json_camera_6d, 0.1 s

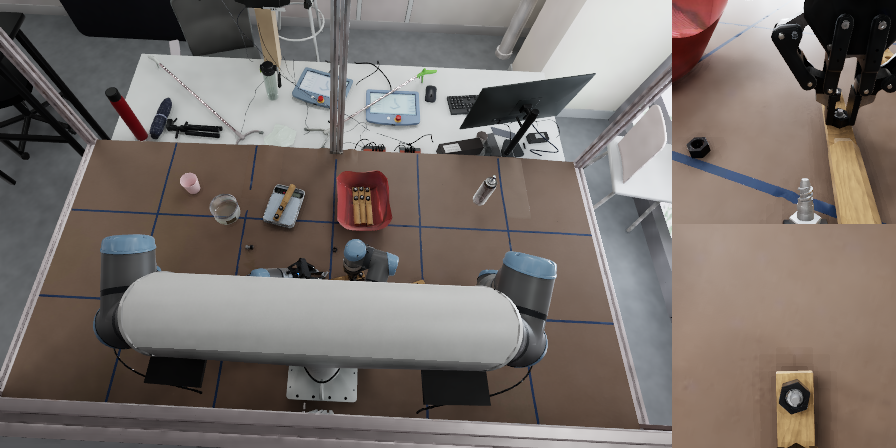R 63 220 1637, -2 43 90, 23 88 -41, 19. L -62 220 1650, 74 5 67, 30 87 -40, 21. Camera 1609, 2 -42 -91
{"right": {"position": [0.063, 0.220, 1.637], "rotation": [0.972, -0.203, 0.117, 0.233, 0.882, -0.409], "gripper": 0.019}, "left": {"position": [-0.062, 0.220, 1.650], "rotation": [0.602, -0.492, -0.629, 0.296, 0.869, -0.396], "gripper": 0.021}}

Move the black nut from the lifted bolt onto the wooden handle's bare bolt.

{"right": {"position": [0.063, 0.219, 1.637], "rotation": [0.984, -0.155, 0.087, 0.177, 0.893, -0.413], "gripper": 0.000}, "left": {"position": [-0.062, 0.220, 1.650], "rotation": [0.602, -0.492, -0.629, 0.296, 0.869, -0.396], "gripper": 0.000}}
